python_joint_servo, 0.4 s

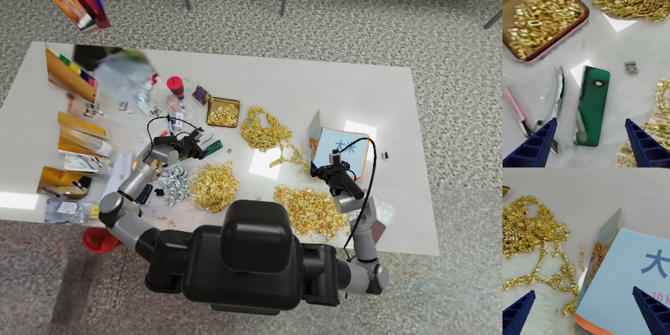R joints 2 -49 -13 -128 -51 59 -85, 438 -317 207, 79 22 -57, 27 -96 0, 103. L joints -36 66 -35 -87 83 43 117, 502 262 108, 50 -42 -76, -68 -74 -4, 71. Camera 58 -12 1209, 30 2 -95, 8 -100 1
right.servo_j([0.029, -0.856, -0.224, -2.227, -0.885, 1.035, -1.475])
right.gripper.move(0.103)
left.servo_j([-0.631, 1.145, -0.619, -1.522, 1.456, 0.751, 2.037])
left.gripper.move(0.071)

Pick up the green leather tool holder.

left.servo_j([-0.924, 0.923, -0.726, -1.103, 1.494, 1.013, 2.279])
left.gripper.move(0.070)
